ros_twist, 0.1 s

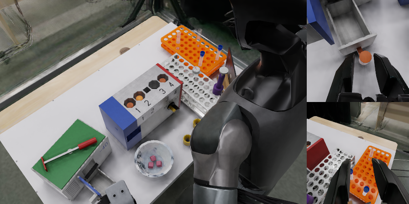R 259 -250 243, 79 49 -38, 52 -86 -2, 29. L 116 297 33, 70 -17 -70, -23 -97 0, 27. Camera -75 345 773, 41 -36 -84, -66 -75 0

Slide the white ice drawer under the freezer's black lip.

right_twist: {linear: {x: 0.000, y: 0.000, z: 0.000}, angular: {x: 0.00, y: 0.00, z: 0.00}}
right_gripper: {position: 0.030}
left_twist: {linear: {x: 0.000, y: 0.000, z: 0.000}, angular: {x: 0.00, y: 0.00, z: 0.00}}
left_gripper: {position: 0.028}
